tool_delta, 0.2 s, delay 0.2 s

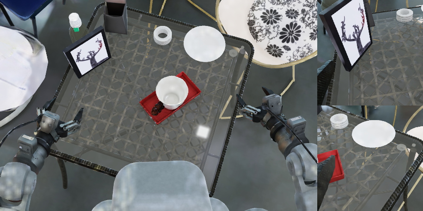R 275 1184 531, -32 44 84, 94 5 33, 85. L -266 1186 492, 31 40 86, 93 4 -35, 84. Camera 1407, 0 92 38, 100 0 0

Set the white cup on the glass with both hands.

R493471532506487499491 L488548525490490505491
